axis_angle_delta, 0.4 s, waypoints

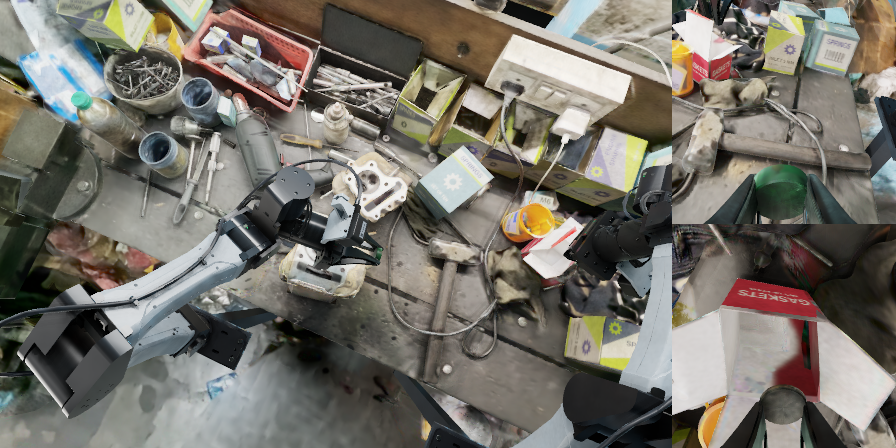R 439 -286 134, -2 3 -100, -96 28 3, 19. L 274 49 190, 9 -96 -25, -95 -16 25, 23. Camera 184 74 844, 17 8 -98, 42 -91 0

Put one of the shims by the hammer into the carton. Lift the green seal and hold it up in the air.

right position: 0.5 -0.1 0.7; rotation: 0.35 -0.79 -0.51 1.7; gripper: 0.5
left position: -0.7 -3.9 -0.2; rotation: -0.80 0.56 -0.20 10.4; gripper: 1.2
